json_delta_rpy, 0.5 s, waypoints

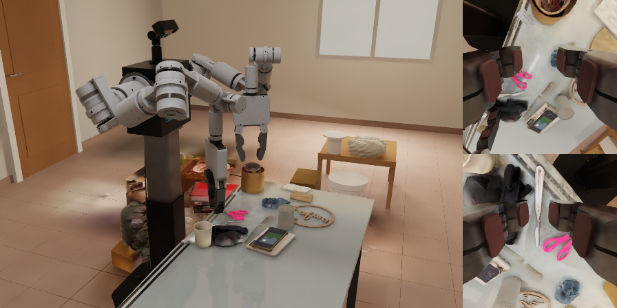R 342 -204 80, -1 0 -100, -61 79 1, 41. L 401 69 210, 0 0 -100, 91 42 0, 67. Camera 939 -1681 895, -32 88 -34, 94 34 0

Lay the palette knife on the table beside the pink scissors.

{"right": {"position": {"x": -1.1, "y": -0.7, "z": -0.7}, "rotation": {"roll": -0.2, "pitch": 0.2, "yaw": -0.2}}, "left": {"position": {"x": 5.4, "y": 25.7, "z": 7.8}, "rotation": {"roll": 0.0, "pitch": 0.2, "yaw": 0.6}, "grip": 0.64}}
